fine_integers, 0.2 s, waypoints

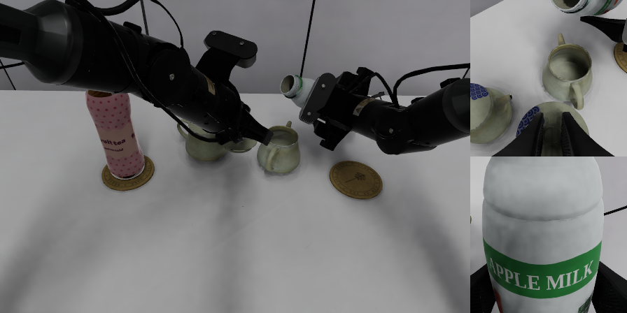R 541 -173 107, 89 22 -40, 46 -39 80, 67. L 425 -8 138, 54 -43 -72, -62 -78 -1, 13. Camera 27 4 442, 73 -1 -68, 0 -100 2
54125,-17250,10652,18429,14107,13874,6660,42532,-797,13838,25586,-8998,10273,1264

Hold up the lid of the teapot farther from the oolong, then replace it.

52969,-16562,11594,21197,11106,16103,3545,43154,-1600,13876,25511,-9018,10325,0
